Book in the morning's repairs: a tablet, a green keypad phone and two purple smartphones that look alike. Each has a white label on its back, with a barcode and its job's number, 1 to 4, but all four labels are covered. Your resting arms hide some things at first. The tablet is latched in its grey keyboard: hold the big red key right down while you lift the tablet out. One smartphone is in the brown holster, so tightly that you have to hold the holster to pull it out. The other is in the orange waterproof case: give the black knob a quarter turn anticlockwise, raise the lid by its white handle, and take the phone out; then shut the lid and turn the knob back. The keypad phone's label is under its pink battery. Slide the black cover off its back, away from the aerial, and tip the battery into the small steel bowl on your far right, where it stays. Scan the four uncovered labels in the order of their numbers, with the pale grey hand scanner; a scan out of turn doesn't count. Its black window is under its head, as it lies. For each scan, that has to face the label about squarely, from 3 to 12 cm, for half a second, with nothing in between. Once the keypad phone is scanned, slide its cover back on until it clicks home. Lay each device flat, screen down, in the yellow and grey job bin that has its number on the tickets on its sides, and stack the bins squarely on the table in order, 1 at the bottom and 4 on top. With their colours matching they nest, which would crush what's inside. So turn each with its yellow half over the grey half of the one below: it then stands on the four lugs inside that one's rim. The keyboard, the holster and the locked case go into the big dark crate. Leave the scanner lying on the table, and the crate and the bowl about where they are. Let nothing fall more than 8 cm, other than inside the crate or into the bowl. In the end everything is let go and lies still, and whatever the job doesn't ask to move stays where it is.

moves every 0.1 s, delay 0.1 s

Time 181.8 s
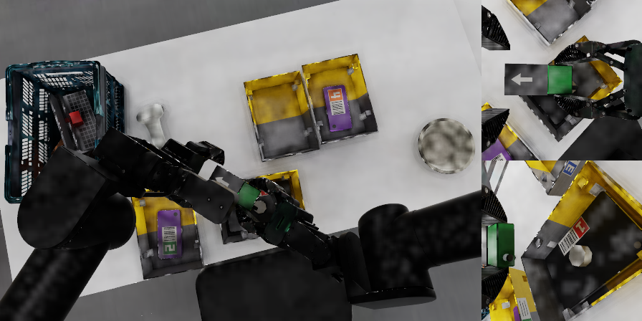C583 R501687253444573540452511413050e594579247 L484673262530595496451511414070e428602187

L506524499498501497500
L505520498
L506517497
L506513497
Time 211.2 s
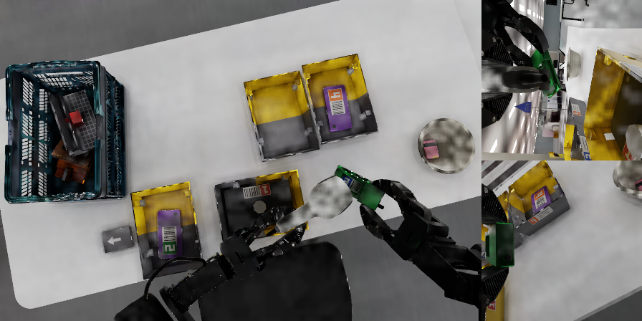C583 R567682254471579553469545416050e649580207 L528674243583517553446506584030e426614162

R498499501
R502500502
R502500502
R502500502
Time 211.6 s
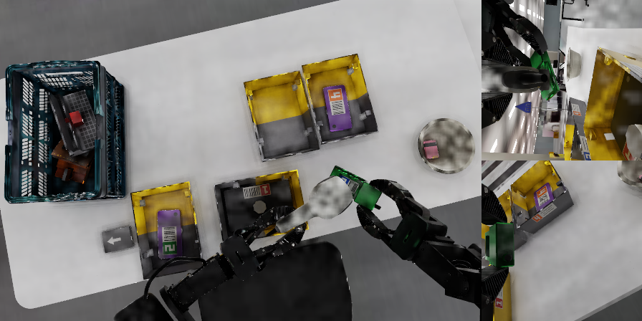C583 R565682254468579552467542416050e649580207 L528674243583517553446506584030e426614162

R502500501
R502500501
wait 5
L504499514498498503490
L508499529496496506490
L511493537497496506490
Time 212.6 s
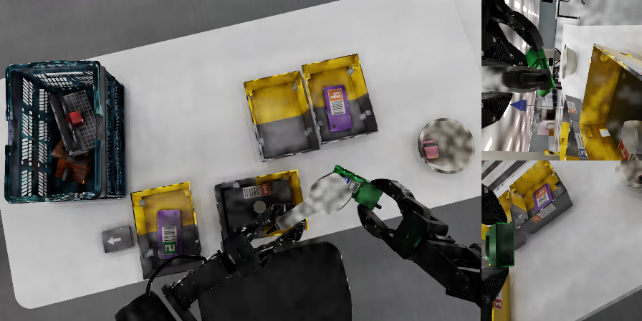C583 R566682254469579552467542416050e649580207 L529675247582521554444506583030e426614164

L507494523499498503490
L506497523498498503490
L507502529496496506490
L510496537497495506490
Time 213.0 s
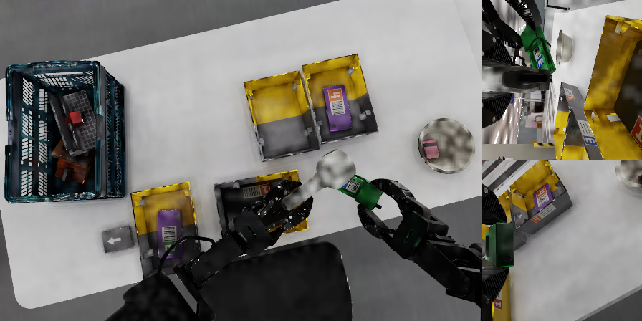C583 R566682254469579552467542416050e649580207 L532675258578529556440506580030e428613171

L507495524499497503490
L506498524498498504490
L506505530496496506490
L509498539497496506490
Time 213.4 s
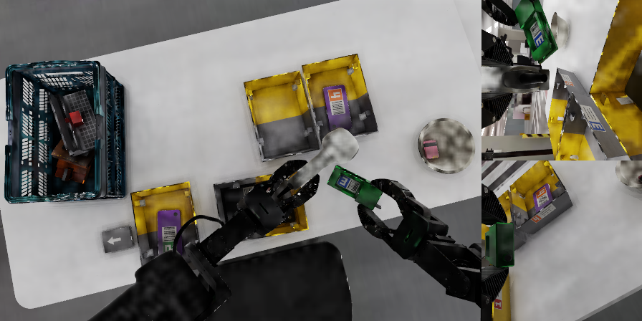C583 R566682254469579552467543416050e649580207 L535675269573537558436505577030e432612178

L506498525498497504490
L503506524498497505490
L505517527496496507490
L507515531497495507490
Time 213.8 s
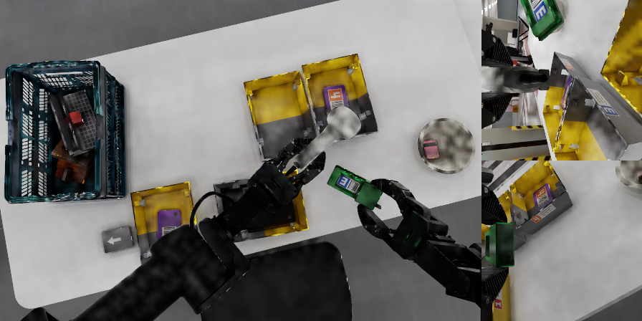C583 R566682254469579552467543416050e649580207 L538677280567545559432503574030e439612187

L503508520498497504490
L501510514498498503490
L501513514498498503490
L503511513498498503490
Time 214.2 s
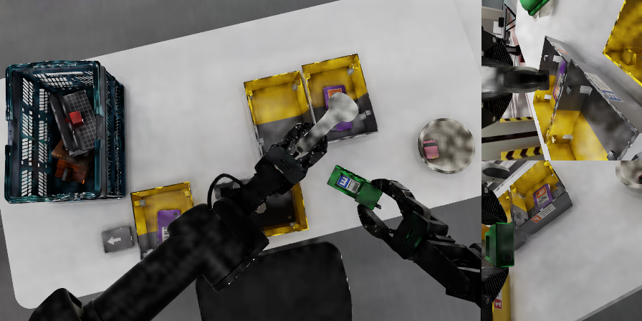C583 R566682254469579552467543416050e649580207 L540681288562550561429501571030e447612193

L501509511498498503490
L500508510498498502490
L501506508
L500506506499499502490
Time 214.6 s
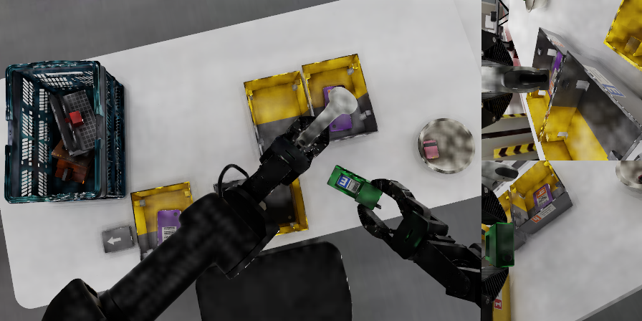C583 R566682254469579552467543416050e649580207 L542684293559553561428501569030e452611196

L500505506
L501505506499499502490
L500506506
L500504504
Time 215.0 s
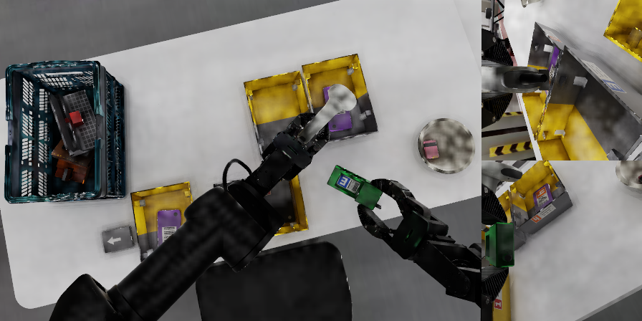C583 R566682254469579552467543416050e649580207 L542686295557555560427500569030e455611197

L498502502
hold
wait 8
L485501498499495501490
L470503497499491501490
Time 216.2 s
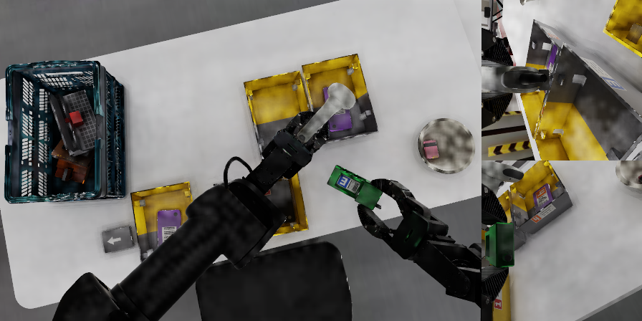C583 R566682254469579552467543416050e649580207 L541687296556556561426500567030e455611197

L463505496498489500490
L479505495498494500490
L481503496499494500490
L472503496499491500490
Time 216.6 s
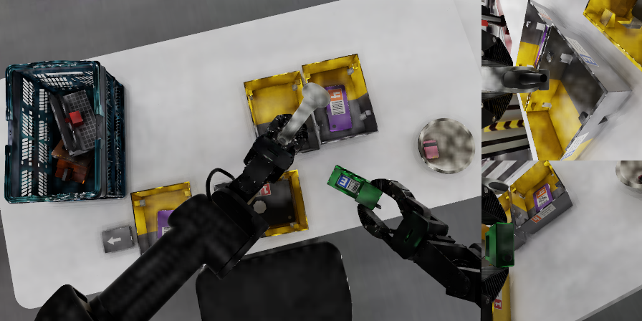C583 R566682254469579552467543416050e649580207 L529688295548557566419500558030e448612193

L464506495498490500490
L465505495498490500490
L466503495498490500490
L464503495498490500490
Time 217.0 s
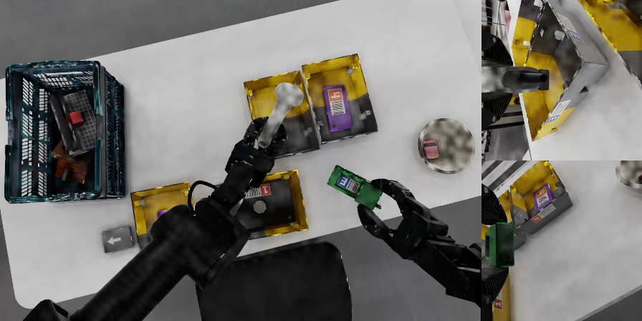C583 R566682254469579552467543416050e649580207 L515689294538559572411501546030e442613188

L478502496499494500490
L478502496499494500490
L472501495498491500490
L461502496498489501490
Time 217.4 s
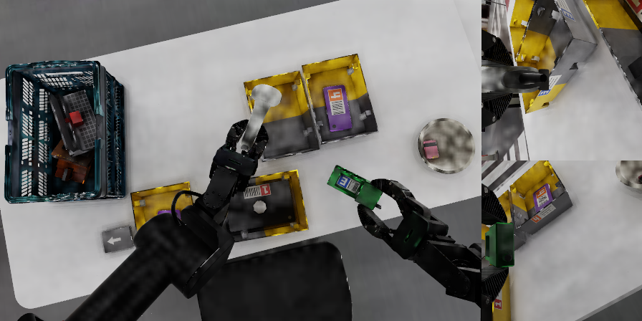C583 R566682254469579552467543416050e649580207 L504689293530560574407502536030e437613184

L478502497499494500490
L478502496499494500490
L471501495498491500490
L461502496498489501490
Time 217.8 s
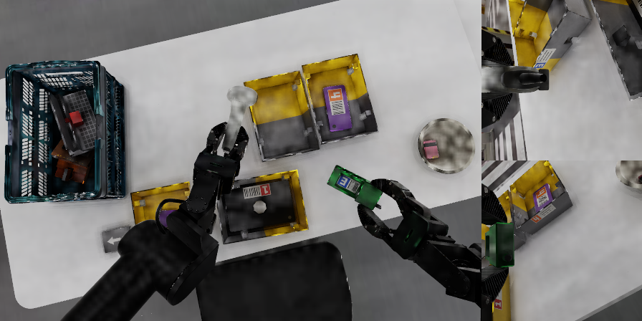C583 R566682254469579552467543416050e649580207 L492689292521561576403502525030e433612180

L479501497499494500490
L479504496499494500490
L472507496498492500490
L462509495498490501490
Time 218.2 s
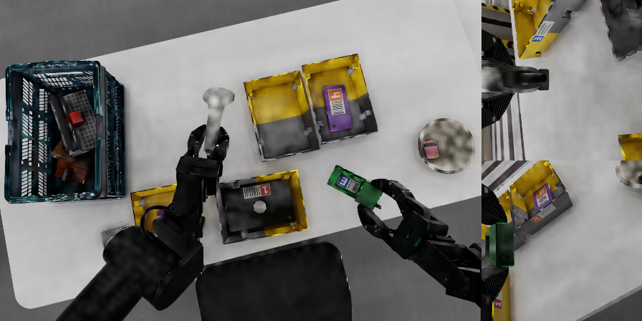C583 R566682254469579552467543416050e649580207 L481690291512563577401502514030e430612177

L474507496499493500490
L475510496499492500490
L470513496498490500490
L467515495497490501490
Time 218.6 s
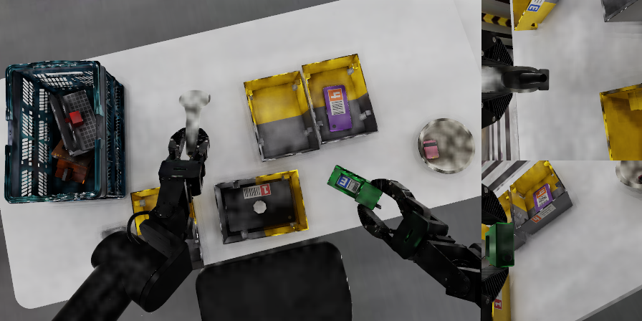C583 R566682254469579552467543416050e649580207 L469693290503564577400502502030e428612174

L467515495498490501490
L467516496498490501490
L469517495498490500490
L479512496499493500490
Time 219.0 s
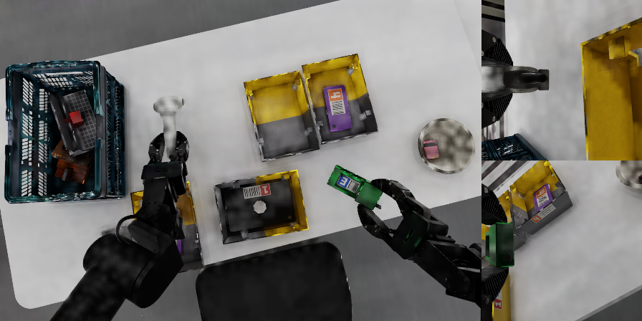C583 R566682254469579552467543416050e649580207 L456698289491566575401501488030e429613173

L487513496499495500490
L491515497499496500490
L492515497499497500490
L493512497
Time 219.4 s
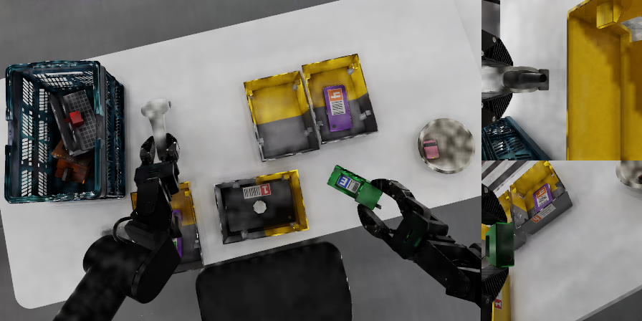C583 R566682254469579552467543416050e649580207 L450702288486566574402500481030e430614173

L494510498499498500490
L496509498
L499506498
L499507498
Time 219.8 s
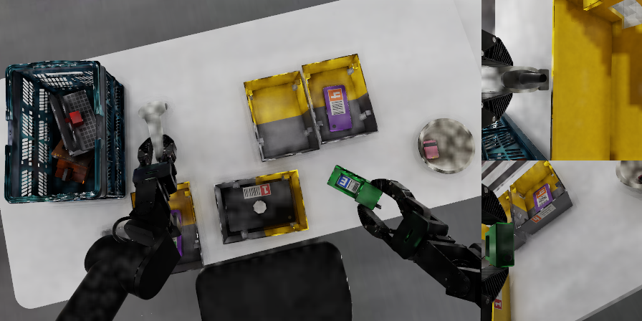C583 R566682254469579552467543416050e649580207 L447706288485567573402500479030e432615173

L501508499
L501510498
L502508498
L501505497499500500516
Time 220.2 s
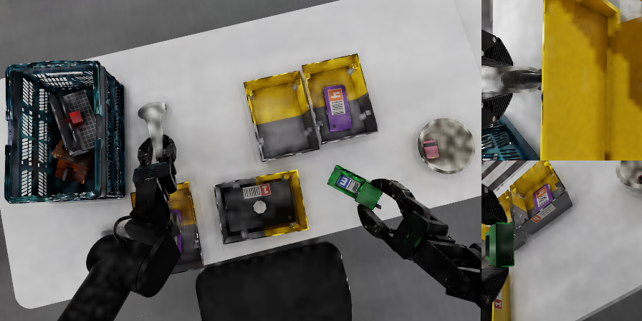C583 R566682254469579552467543416050e649580207 L447708288484567573402500479030e433616174

L502503498499500500516
L502503498499500500514
L501503498499500500506
L501503498
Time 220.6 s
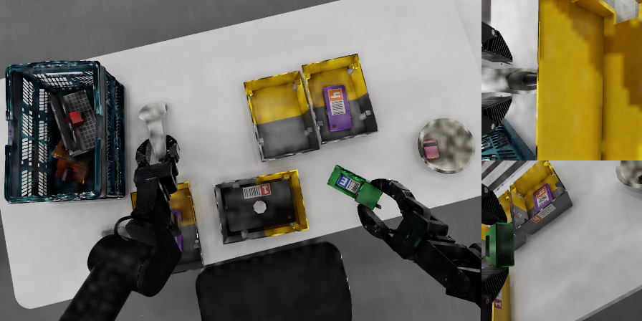C583 R566682254469579552467543416050e649580207 L447708288485567573402500479043e433616174

L500502498
L501501498
hold
hold
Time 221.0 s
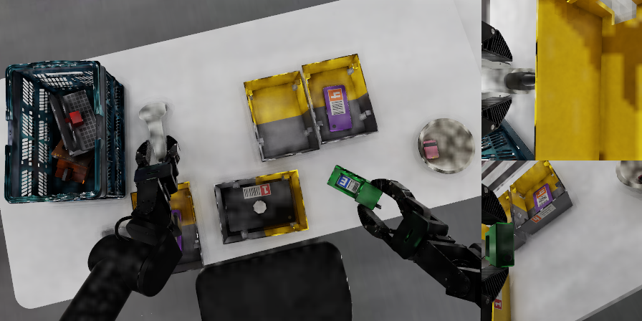C583 R566682254469579552467543416050e649580207 L447708288484567572402500479044e433616173

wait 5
L503484484
L506468468
L506460471499496496500
L506459482496492491500
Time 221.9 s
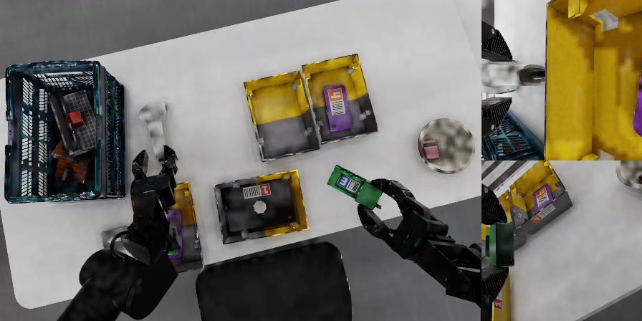C583 R566682254469579552467543416050e649580207 L447701279483568571403500476044e426613167

L501454492495489489500
L496452496495488490500
L495451499496487490500
L494453499496487489500
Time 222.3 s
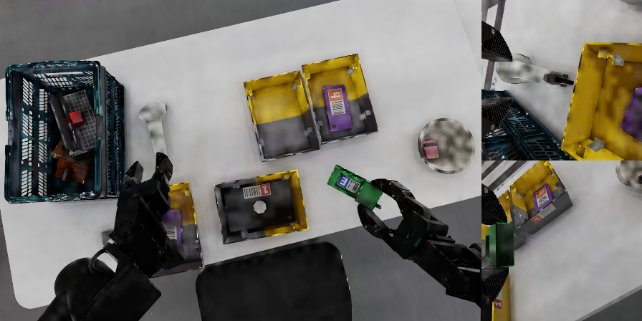C583 R566682254469579552467543416050e649580207 L447685273483577561409511460044e419607163

L492458496495487489500
L490462494495487490500
L487467490495487490500
L484470485495486489500
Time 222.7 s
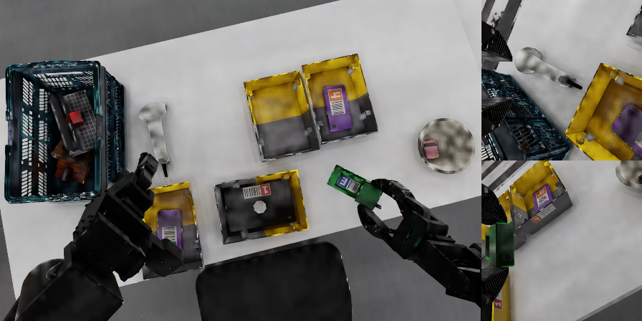C583 R566682254469579552467543416050e649580207 L445671269485586550421520442044e414602161

L479480479495487490500
L479489475495488490500
L484496481496491494500e494495484
L484497481496492494500e495494484
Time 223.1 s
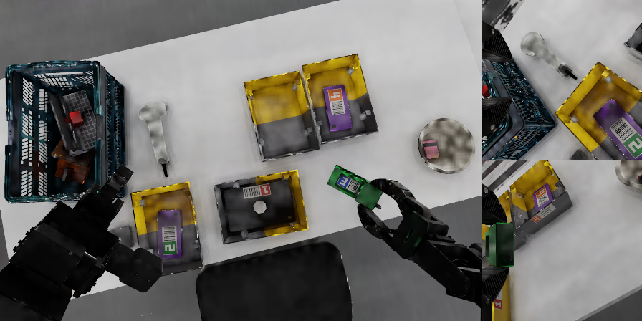C583 R566682254469579552467543416050e649580207 L437664260490591540436525427044e410597155

L483499475495490491500
L480498481497491494500
L482499480497491494509
L481500474495490492509
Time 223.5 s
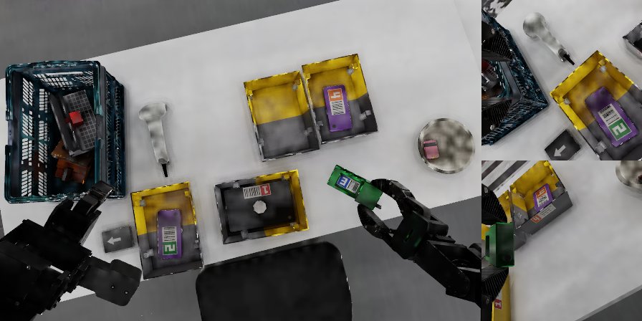C583 R566682254469579552467543416050e649580207 L431664250495594533449526418045e407592148

L481499479496492494507
L482500480496491494512
L481502475495489492510
L482501480496491494508
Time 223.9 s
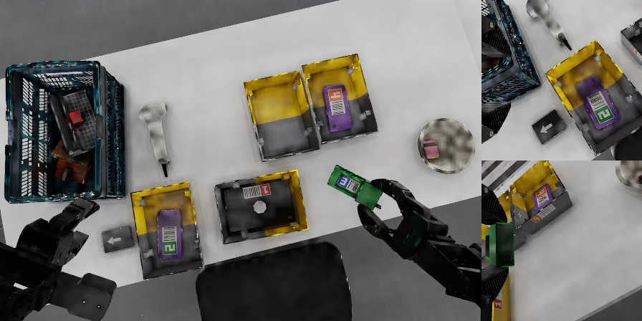C583 R566682254469579552467543416050e649580207 L425664240502597526463525411057e404584142

L483509482495491494511
L483517479494488491509
L485513485496491494507
L488516490496491494500
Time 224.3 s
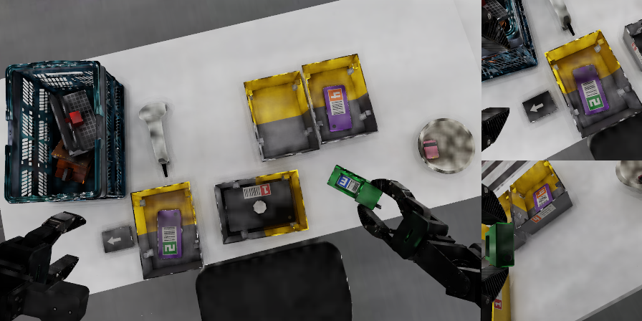C583 R566682254469579552467543416050e649580207 L419669232510598520479521405069e402579138

L492522491495489491500
L491531490493487490500
L493535491493487490500
L495525495496491493500
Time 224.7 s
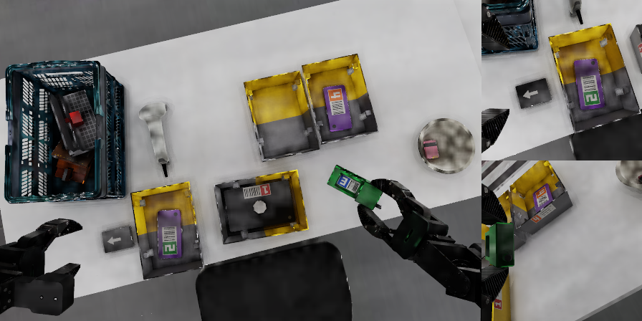C583 R566682254469579552467543416050e649580207 L416678228520597514496515401070e403583139

L495523497496492494500
L496525498496491493500
L497527496496491493500
L496515498498495496500
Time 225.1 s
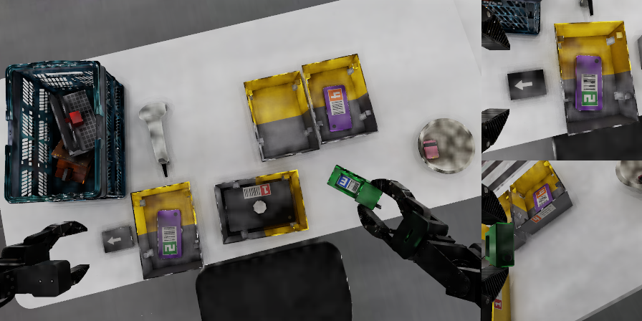C583 R566682254469579552467543416050e649580207 L415689225528595511509508401070e406591141

L497511500498496497500
L498511501498495497500
L499513500498495497500
L498510500499496497500
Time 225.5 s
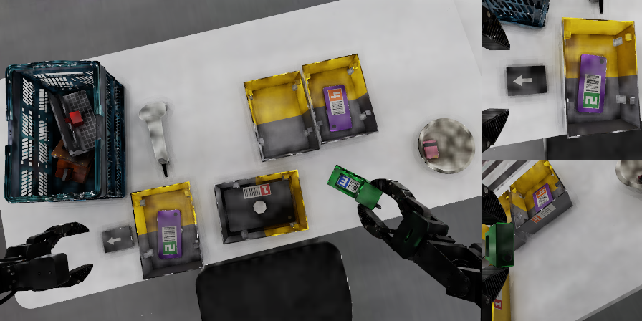C583 R566682254469579552467543416050e649580207 L414694224532594509516504401070e408595143

L499508500499497497500
L498507500499497498500
L499507501499498498500
L499507501499498498500
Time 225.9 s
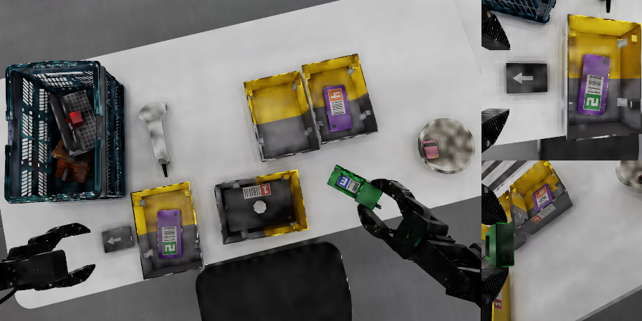C583 R566682254469579552467543416050e649580207 L413698224535593509520502402070e410598144

L499507501499497498500
L499503501
hold
L500499502
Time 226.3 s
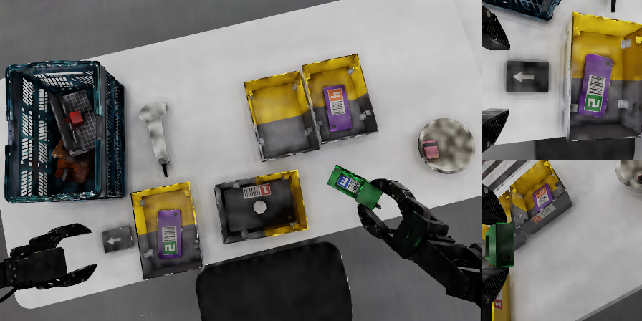C583 R566682254469579552467543416050e649580207 L413700223537593508523500403070e411600145

L500500502
L500500502
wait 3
L505513503
L509523504
L512524503
L507518502
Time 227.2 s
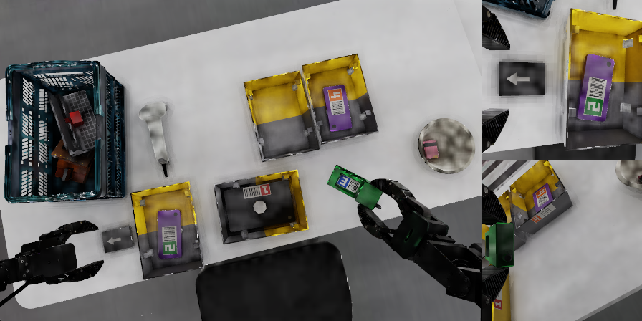C583 R566682254469579552467543416050e649580207 L416706225537593509523500403070e413603148

L506515502
L505513502
L505511502
L503509502
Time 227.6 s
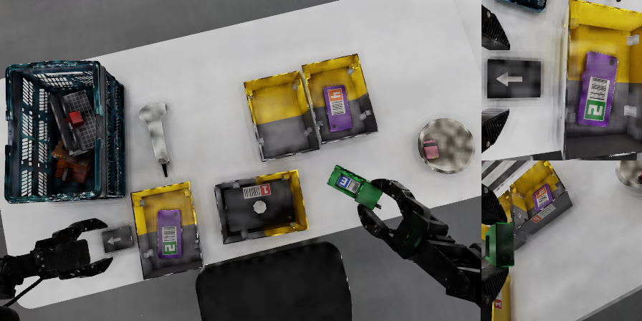C583 R566682254469579552467543416050e649580207 L418712225537593509523500403070e416607150

L502505500
L501504500
L502506500
L503508501
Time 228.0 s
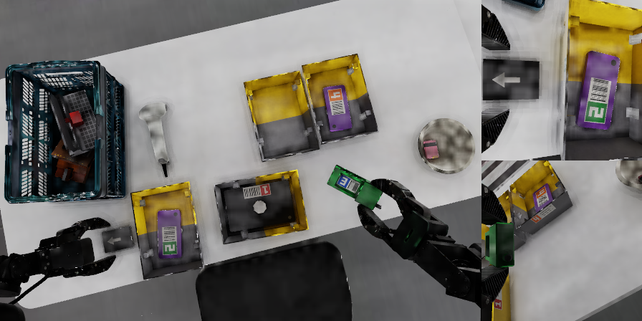C583 R566682254469579552467543416050e649580207 L419714226537593509523500403070e417608152

L503507501
L501504501500500500460
L500502500500500500460
L500500500500500500460
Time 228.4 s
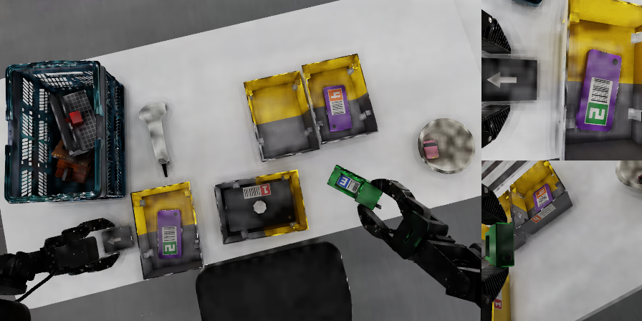C583 R566682254469579552467543416050e649580207 L420716226537592509523500403057e418609153

L500500500500500500460
L500500500500500501460
L500500500500500501460
hold
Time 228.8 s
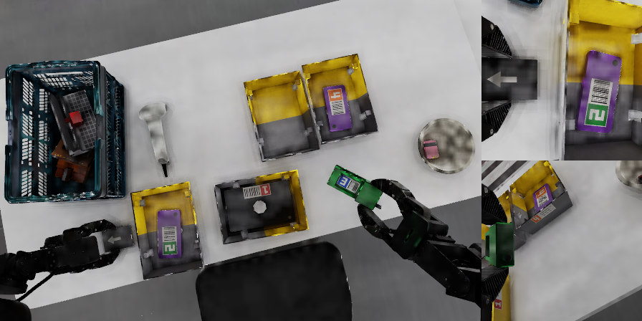C583 R566682254469579552467543416050e649580207 L420716226537593509523500403052e418609153

L499501498
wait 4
R485501496498497501490 L500489500
R471501491497495502490 L500477500
R461500490497494503490 L500470502
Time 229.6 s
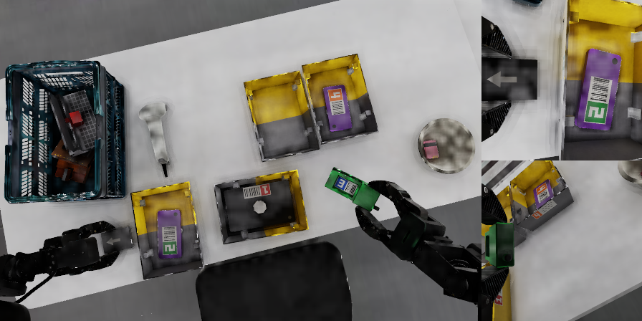C583 R563683253467580550469541414050e648581208 L419714226536593508523500403052e417608151

R461499489497494503490 L506469503
R461499489497494504490 L511469503501501499490
R463499490497494504490 L514470504
R464501490497494503490 L520481504503504497490
